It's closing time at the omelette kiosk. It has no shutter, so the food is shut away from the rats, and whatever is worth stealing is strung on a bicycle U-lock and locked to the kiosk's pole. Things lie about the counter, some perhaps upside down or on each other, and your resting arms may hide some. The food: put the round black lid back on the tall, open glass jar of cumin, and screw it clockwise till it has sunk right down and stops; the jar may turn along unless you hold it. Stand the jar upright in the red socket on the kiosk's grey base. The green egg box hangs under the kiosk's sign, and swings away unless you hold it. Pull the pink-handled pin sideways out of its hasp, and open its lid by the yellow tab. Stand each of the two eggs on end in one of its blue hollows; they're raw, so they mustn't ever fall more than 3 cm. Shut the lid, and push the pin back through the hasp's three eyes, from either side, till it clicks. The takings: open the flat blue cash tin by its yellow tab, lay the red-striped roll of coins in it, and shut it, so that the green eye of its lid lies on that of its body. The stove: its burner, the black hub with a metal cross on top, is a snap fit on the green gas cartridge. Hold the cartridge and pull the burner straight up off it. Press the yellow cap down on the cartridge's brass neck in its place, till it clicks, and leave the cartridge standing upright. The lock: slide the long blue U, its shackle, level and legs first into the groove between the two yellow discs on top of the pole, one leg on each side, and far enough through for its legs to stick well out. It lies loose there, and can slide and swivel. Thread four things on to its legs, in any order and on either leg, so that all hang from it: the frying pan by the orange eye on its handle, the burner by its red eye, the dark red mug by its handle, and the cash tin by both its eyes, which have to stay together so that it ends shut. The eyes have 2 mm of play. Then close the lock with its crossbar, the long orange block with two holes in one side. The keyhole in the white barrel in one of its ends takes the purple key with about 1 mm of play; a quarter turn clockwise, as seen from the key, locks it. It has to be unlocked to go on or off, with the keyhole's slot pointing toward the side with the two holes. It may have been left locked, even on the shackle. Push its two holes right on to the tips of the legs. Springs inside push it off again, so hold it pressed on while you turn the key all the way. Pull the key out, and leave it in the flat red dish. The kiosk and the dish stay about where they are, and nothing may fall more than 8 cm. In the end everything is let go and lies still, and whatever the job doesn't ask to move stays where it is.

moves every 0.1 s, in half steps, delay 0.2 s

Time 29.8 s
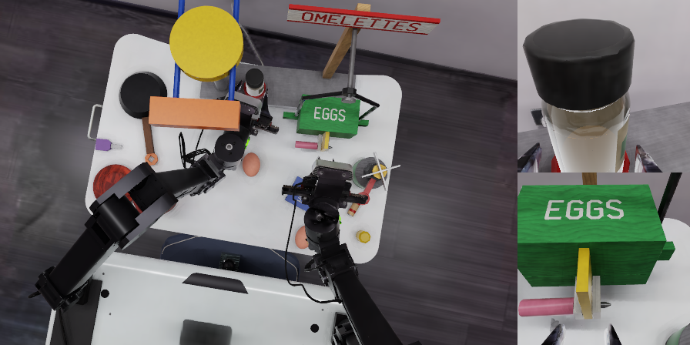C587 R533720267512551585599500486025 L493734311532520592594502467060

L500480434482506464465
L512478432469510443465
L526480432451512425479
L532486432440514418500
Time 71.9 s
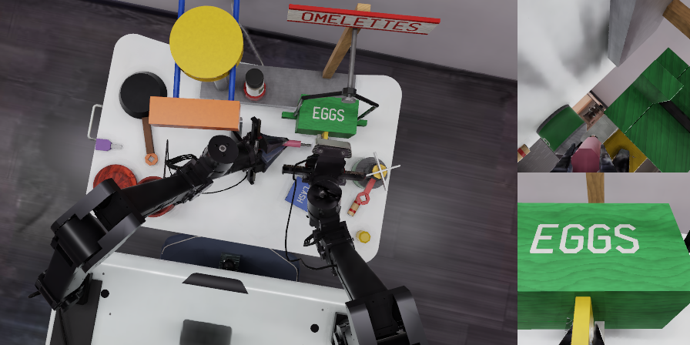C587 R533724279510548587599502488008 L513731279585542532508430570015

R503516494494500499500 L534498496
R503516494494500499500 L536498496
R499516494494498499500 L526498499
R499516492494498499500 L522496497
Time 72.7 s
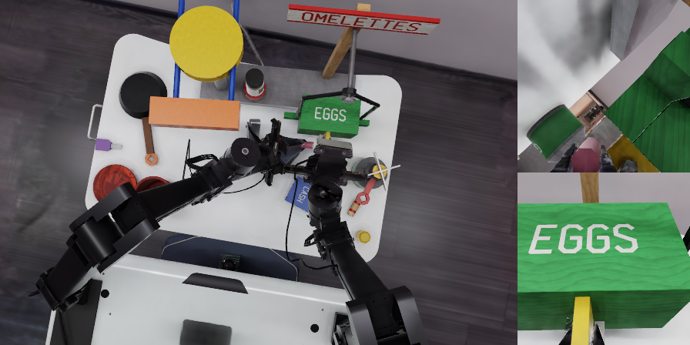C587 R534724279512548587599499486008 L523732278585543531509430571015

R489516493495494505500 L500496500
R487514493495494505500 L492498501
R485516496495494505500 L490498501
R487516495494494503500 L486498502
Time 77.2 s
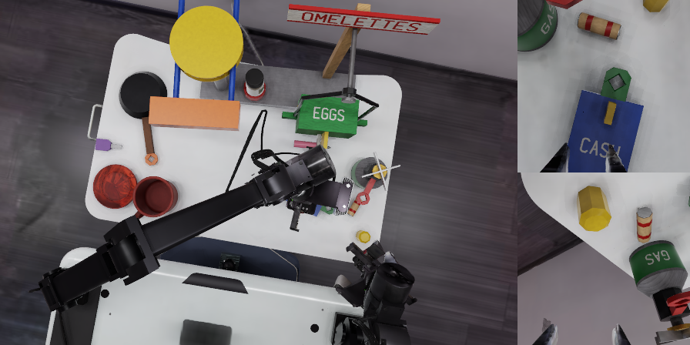C587 R563719220526585546419493559034 L528729249538591485461502408025

R497502492491488495500 L490512487499514506500
R497502494496494498500 L493510491496504504500
R499502494 L495510493
R499504492 L495510493
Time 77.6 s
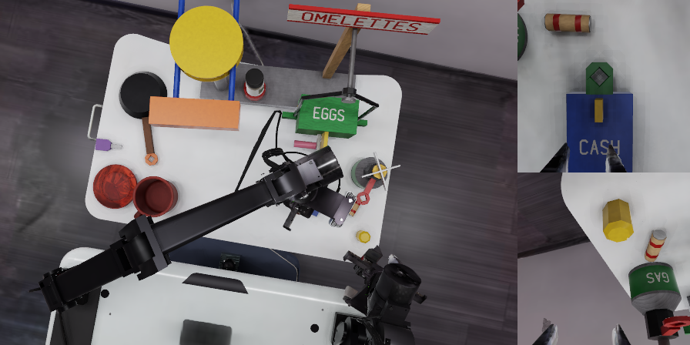C587 R563719220525586545415498552034 L527729248535592483452503412025

R497504492 L495512493
R497502494 L497508492
L497504494
hold
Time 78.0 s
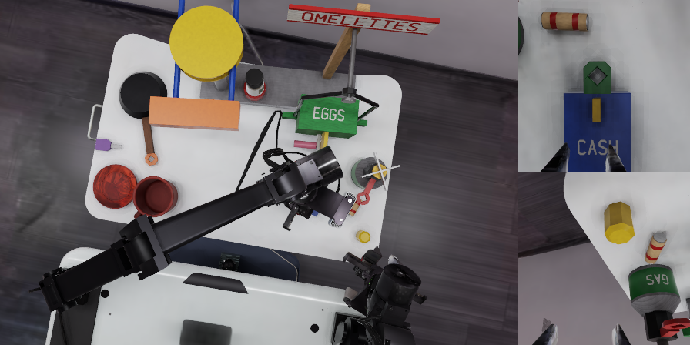C587 R563720219525586544414499552034 L527730248534592482452501412025

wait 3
L504506498
L506512497
L513528494
L517540494
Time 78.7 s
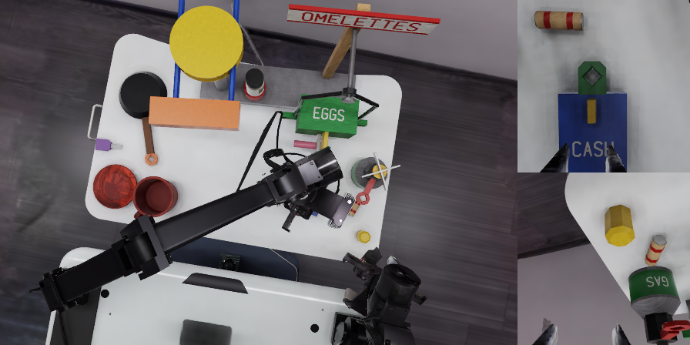C587 R563720219525586544414499552034 L527731247534592482451500413025

L519544492500498498500
L521540493
L518530498
L512524499
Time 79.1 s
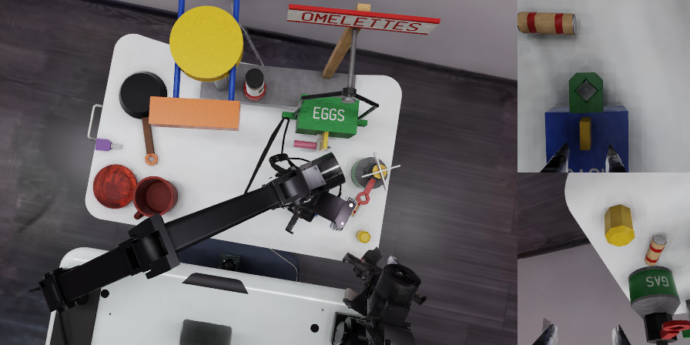C587 R563720219525586544414499551034 L530739245534592481451500413025

L508508501
L506500503
L504500504500498500475
L504500504500498500475
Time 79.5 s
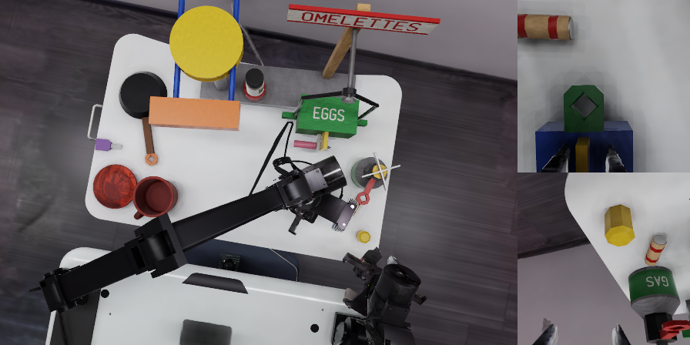C587 R563720219525586544414499551034 L531742244534592481451500413025

L500500502500498500489
L498502502500498500494
L498502502500500500494
L498502502500500502494
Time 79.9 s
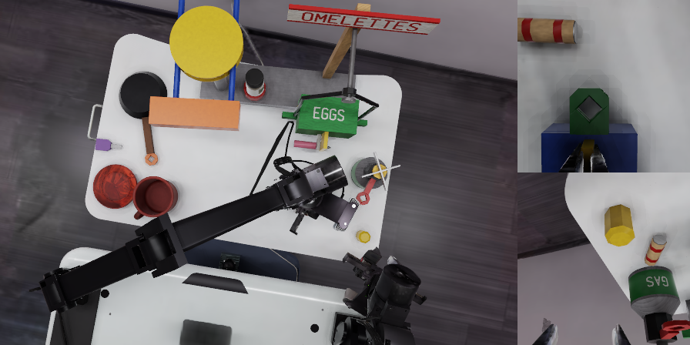C587 R563720219525586544414499551034 L532742244535592481452500412007

L496496500497500494494
L494492499492500487494
L488478499484500470494
L484468500477500456494
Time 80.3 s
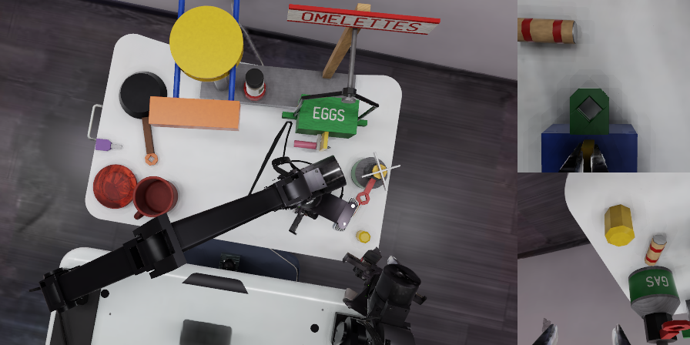C587 R563720219525586544414499551034 L531742244538590480452500412007

L482458498472502447494
L482454500471502441494
R495508511 L476456503471502439494
R488516520 L474456505471500441494
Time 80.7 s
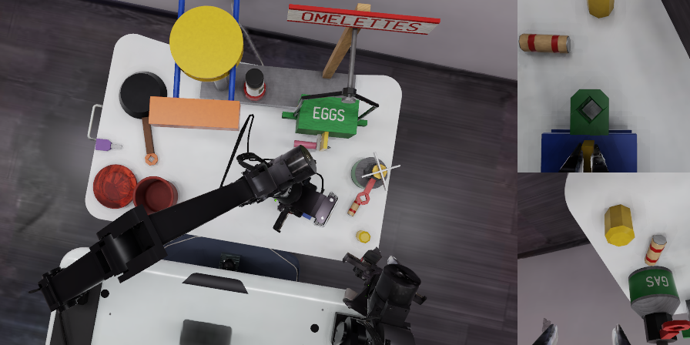C587 R563720219525586544414499551034 L526737243562570466452500412007

R475534543 L468462506469502441494
R465550559 L464464506469502441494
R460552569504506502500 L462468504471502445494
R460550573508508501500 L464472506474502447494
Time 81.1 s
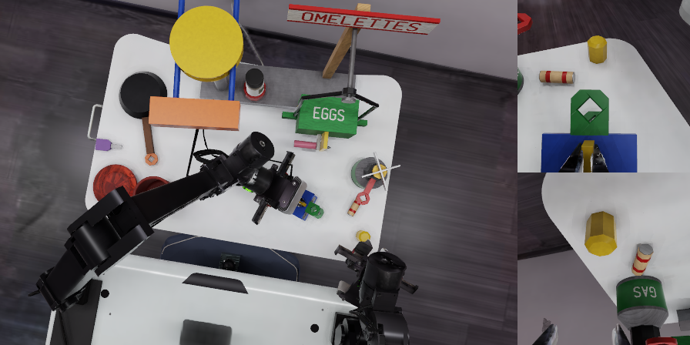C587 R557726225524588541412501548034 L519730245583534456453500412007

R469536558508508501500 L472480503479502460494
R481520543510506501500 L480484500487502473494
R493506523508504499500 L490490499492500487494
R499500510 L496494498497502494494
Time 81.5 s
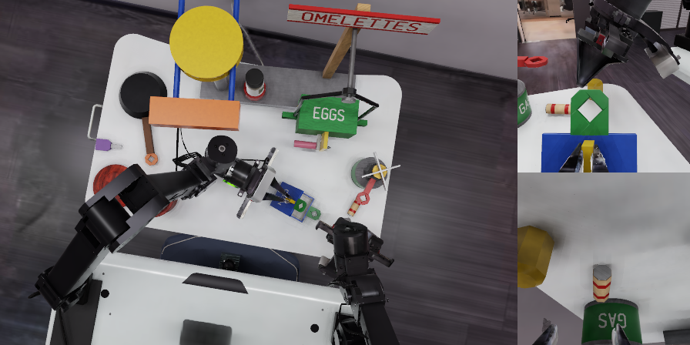C587 R551735235524588542414500550034 L514727246588505453453500412007

L500496498
L500496500
L500496502
L500496502
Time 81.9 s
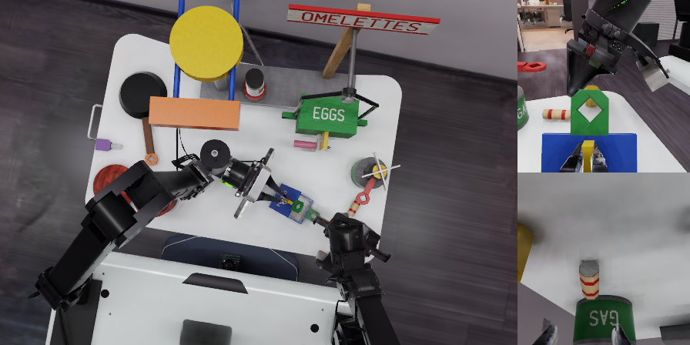C587 R550735236525587543414499551034 L513727245588502453453499412007

hold
hold
hold
hold
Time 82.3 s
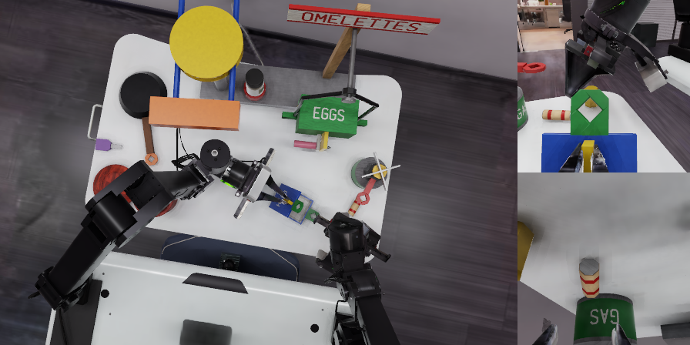C587 R550735236525587543414499551034 L513727245588502452452499412007

hold
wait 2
R502508502
R505516505
R508530515500502500500
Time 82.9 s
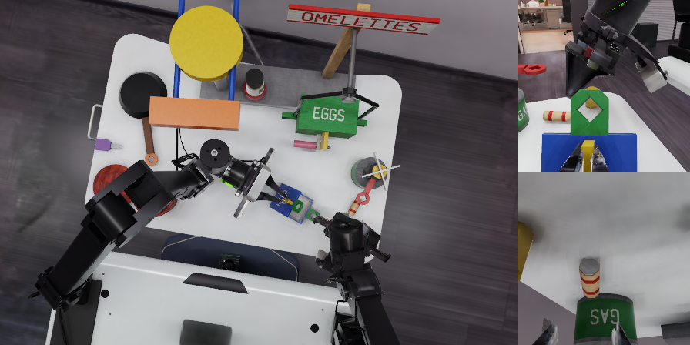C587 R550735236525587543414499551034 L513726246588502452452500412007

R511540523
R511542527
R510542531504500502500
R505532526
